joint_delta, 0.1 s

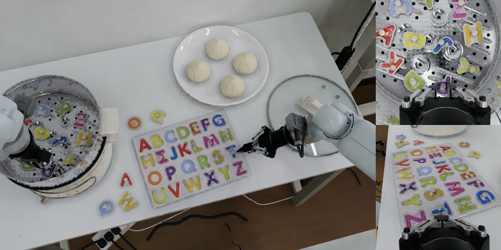R joints -30 36 -28 71 26 4 -52, 461 -221 14, 18 69 -70, 97 -24 1, 0. L joints 120 77 -30 -86 -132 29 20, 503 301 156, 0 0 -100, -48 -88 0, 16. Camera 118 33 1071, 40 -11 -91, -26 -96 0

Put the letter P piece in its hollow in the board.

R500501499497499498500500 L500501499500502500500484
